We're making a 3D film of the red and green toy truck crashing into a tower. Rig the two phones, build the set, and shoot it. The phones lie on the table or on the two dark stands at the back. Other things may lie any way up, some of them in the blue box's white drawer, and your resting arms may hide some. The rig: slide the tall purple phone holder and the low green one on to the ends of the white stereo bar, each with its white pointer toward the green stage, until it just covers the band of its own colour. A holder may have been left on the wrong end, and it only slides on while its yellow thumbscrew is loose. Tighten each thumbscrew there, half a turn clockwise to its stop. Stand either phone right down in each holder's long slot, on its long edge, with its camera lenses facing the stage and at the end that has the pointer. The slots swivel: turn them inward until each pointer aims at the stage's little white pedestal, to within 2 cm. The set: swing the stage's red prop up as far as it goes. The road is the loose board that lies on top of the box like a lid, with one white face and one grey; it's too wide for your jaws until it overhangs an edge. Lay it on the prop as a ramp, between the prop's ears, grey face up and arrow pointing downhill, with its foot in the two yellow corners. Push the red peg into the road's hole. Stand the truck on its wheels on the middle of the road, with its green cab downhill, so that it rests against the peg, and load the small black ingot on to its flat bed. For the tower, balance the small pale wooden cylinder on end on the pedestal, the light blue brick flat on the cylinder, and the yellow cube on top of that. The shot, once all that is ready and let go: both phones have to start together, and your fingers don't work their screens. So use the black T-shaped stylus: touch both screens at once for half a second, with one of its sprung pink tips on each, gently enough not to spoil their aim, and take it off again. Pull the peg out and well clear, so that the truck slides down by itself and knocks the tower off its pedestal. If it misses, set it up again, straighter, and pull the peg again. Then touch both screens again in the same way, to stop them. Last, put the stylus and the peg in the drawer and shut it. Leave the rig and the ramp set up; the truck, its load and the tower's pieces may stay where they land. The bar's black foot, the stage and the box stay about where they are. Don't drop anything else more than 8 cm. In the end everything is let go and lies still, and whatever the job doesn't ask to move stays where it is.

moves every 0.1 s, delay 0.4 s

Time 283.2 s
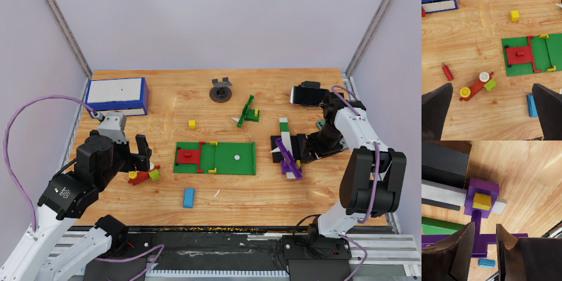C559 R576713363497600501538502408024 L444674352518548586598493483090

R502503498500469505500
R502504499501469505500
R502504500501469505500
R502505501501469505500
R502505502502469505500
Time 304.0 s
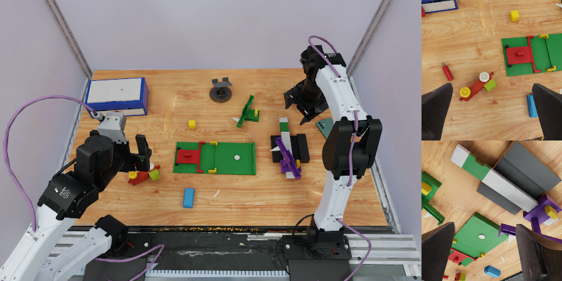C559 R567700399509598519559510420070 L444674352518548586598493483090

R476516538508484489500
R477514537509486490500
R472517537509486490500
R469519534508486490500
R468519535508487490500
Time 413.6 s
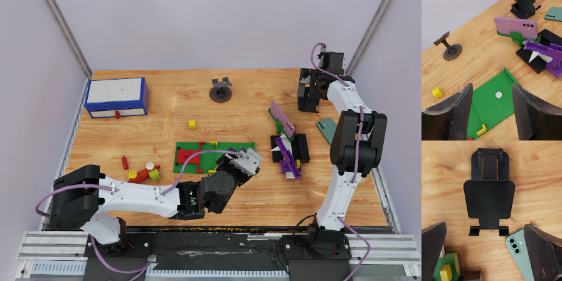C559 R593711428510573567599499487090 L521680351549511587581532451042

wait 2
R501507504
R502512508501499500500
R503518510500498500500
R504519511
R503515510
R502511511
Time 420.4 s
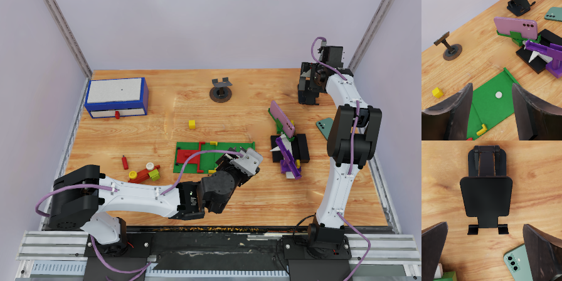C559 R594711436510573568599499486087 L521680351549511587581532451042

R501503500
R501502501
hold
hold
hold
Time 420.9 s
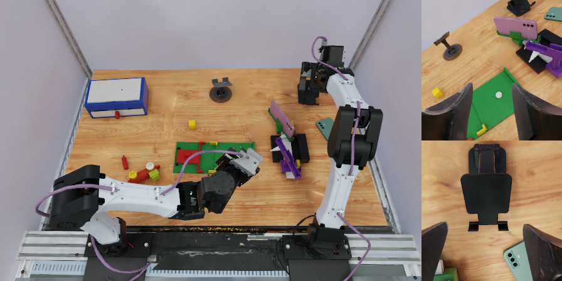C559 R594711435510574567599499486087 L521680351549511587581532451042

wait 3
R503502489497492499500
R505504477494484499500
R510507464492478498500
R516505455491476497500
R513498464494480498500
R511498467495479498500
R510504466495479498500
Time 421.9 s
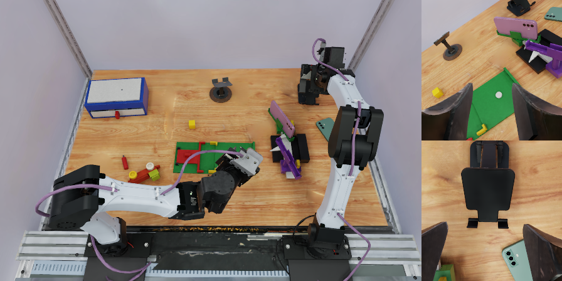C559 R597714429504578563600498497087 L521680351549511587581532451042

R508509466494481499500
R511514464494481499500
R513513466495482499500
R511513467495483499500
R508512471496485500500
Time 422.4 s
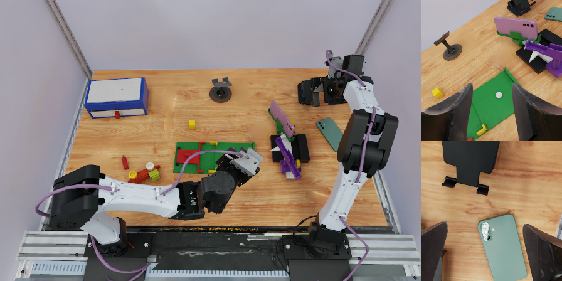C559 R603715418495582557599497514087 L521680351549511587581532451042

R505510476497487500500
R502508480497489501500
R501507483498491501500
R500504486498492501500
R499505486498494502500
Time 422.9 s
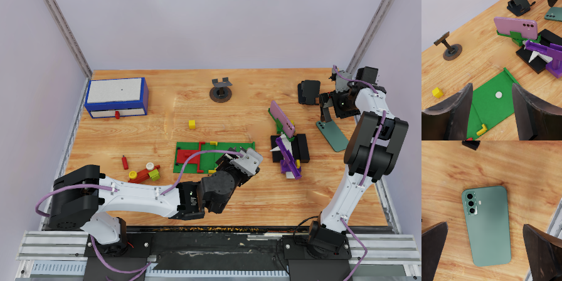C559 R611722407488586550596497528087 L521680351549511587581532451042

R498504487498494502500
R498505487498495502500
R498506487498495502500
R498505487498496502500
R497503490499496503500
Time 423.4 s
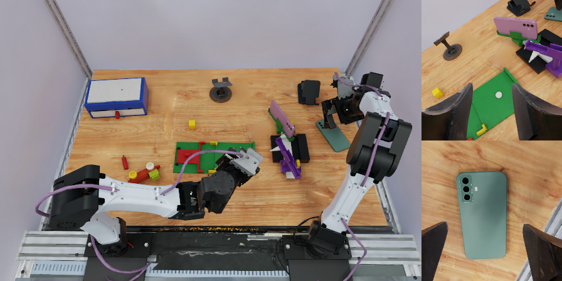C559 R613724403486587548594497533087 L521680351549511587581532451042

R496501492499497503500
R495500494500497503500
R494500494499497502500
R494500494499497502500
R494500494499497502500
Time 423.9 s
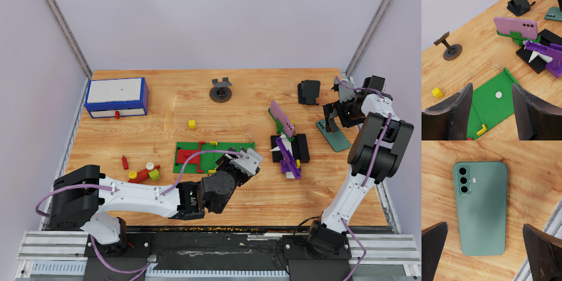C559 R614725402486587546594497534087 L521680351549511587581532451042

R495500494500497502500
R496499496
R498498498
R500498501
hold
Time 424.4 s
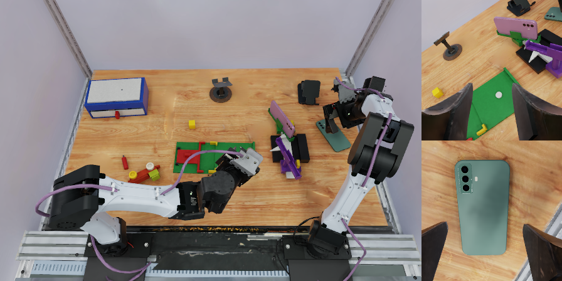C559 R613726400483588545593499536087 L521680351549511587581532451042

hold
hold
R503506504501501499500
R505512508502501498500
R505512508
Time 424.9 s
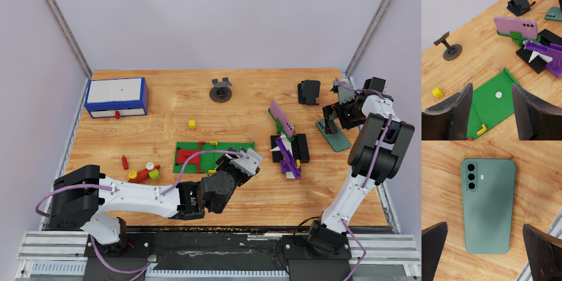C559 R612725400482587546593499537087 L521680351549511587581532451042

R504516508
R503519507
R503522505
R502523504499501500500
R502523504
R501525504
R501525502
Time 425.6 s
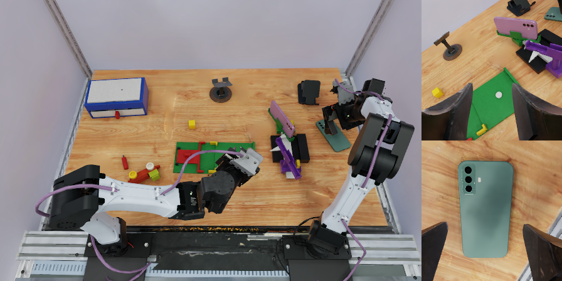C559 R613727401483586548593497537087 L521680351549511587581532451042

R500524502497500501500
R500523502497500501500
R500520502
R500517503
R501515504
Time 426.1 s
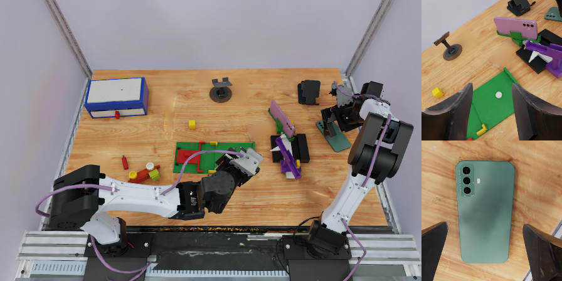C559 R613730401483586547593498537087 L521680351549511587581532451042

R501515504
R501514504
R501513503
R501507503
R501500503
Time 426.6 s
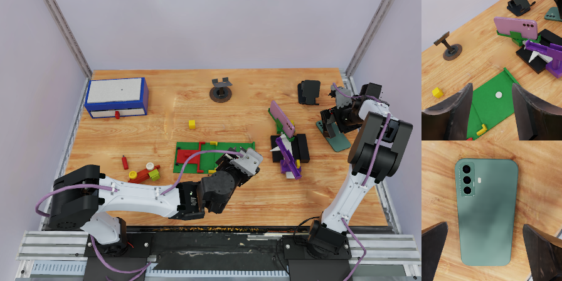C559 R613732400483587547593498537087 L521680351549511587581532451042

R501498502
R501498501
hold
hold
hold
